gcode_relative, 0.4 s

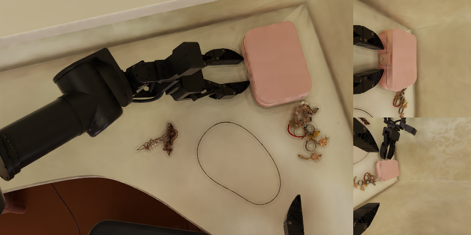R 259 -229 197, 95 12 -28, 12 -99 -1, 105. L 498 -77 22, 30 -84 -45, -94 -34 0, 44. Camera 165 13 1076, 21 2 -98, 12 -99 0

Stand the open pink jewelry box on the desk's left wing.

T2 G91 G1 X1.0 Y-5.0 Z0.1 A-0.1 B0.0 C-0.3 S0.0
